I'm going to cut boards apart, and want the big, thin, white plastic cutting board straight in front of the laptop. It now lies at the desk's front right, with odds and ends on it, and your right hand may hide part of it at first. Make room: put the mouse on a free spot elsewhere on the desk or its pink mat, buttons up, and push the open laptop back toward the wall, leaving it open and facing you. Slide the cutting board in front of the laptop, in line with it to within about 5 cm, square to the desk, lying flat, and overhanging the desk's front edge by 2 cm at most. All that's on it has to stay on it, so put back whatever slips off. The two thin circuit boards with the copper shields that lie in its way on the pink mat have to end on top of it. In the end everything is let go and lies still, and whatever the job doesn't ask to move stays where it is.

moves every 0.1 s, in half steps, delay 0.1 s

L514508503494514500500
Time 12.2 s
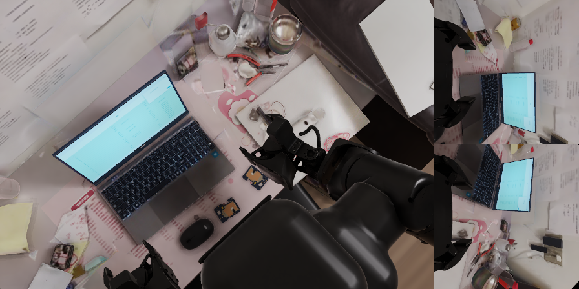C580 R521770305434556550561502579105e626709234 L442771227450556566581502559105e518710125

L530514504487528502500
L535516503484532502500e430488460
L537516505484532502500e429488465
L537516505484534502500
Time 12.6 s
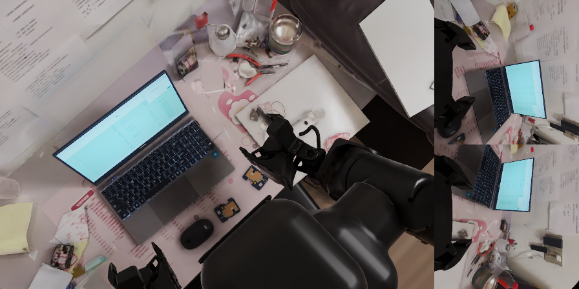C580 R521770305434556550561502579105e626709234 L448774227464563569591509540105e508709120

L537516508484534502500
L534514508484532502500
L534514508486532500500
L534514508486534500500
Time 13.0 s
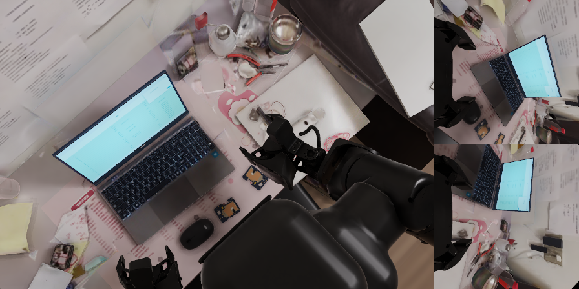C580 R521770305434556550561502579105e626709234 L456778228481571568598512515105e494708117

L534514508486534503500
L534514508486532503500
L537516508486532500500
L537514508486534500500
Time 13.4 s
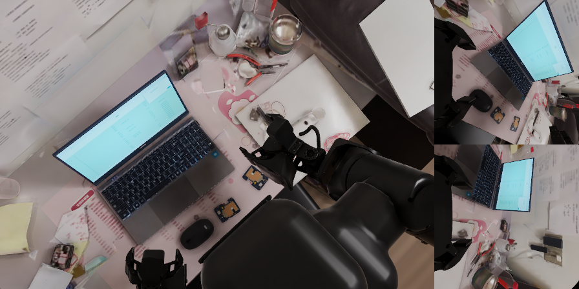C580 R521770305434556550561502579105e626709234 L463782229496578562599513490105e480708118

L535514506484534502500
L534514508486534503500
L536514509487534502500
L535516506484532502500
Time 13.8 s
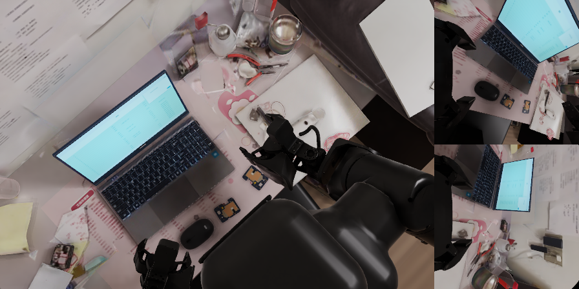C580 R521770305434556550561502579105e626709234 L470785230509584553593512464105e467710124

L534516505484532502500
L535516506486534500500
L534518505484534502500
L531516505486530503500
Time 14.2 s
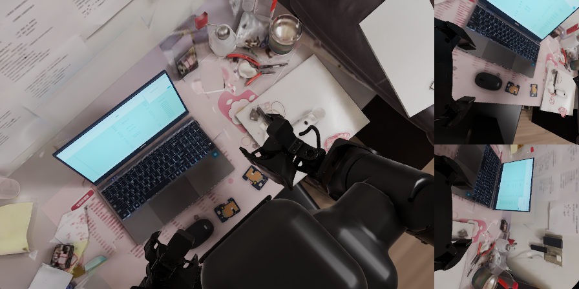C580 R521770305434556550561502579105e626709234 L477788230520590539581507442105e457714133

L528512505490526502500
L524510504492522500500
L511508503494512500500
L509506503496508502500
